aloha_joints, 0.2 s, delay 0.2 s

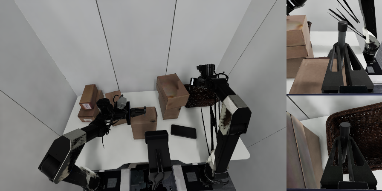R joints 2 111 -109 37 -3 11, 477 -322 244, 77 -3 -64, -13 -99 -11, 11. L joints -30 90 -50 -43 -59 -2, 232 30 299, 2 -100 0, -100 -2 -1, 9. Camera -106 36 799, 66 -2 -75, -6 -100 -3
[-0.528, 1.573, -0.867, -0.746, -1.027, -0.029, 0.09, 0.038, 1.934, -1.897, 0.648, -0.053, 0.195, 0.12]

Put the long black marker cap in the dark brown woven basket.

[-0.524, 1.585, -0.857, -0.753, -1.045, -0.020, 0.00, 0.010, 2.217, -1.942, 0.622, -0.213, 0.321, 0.00]
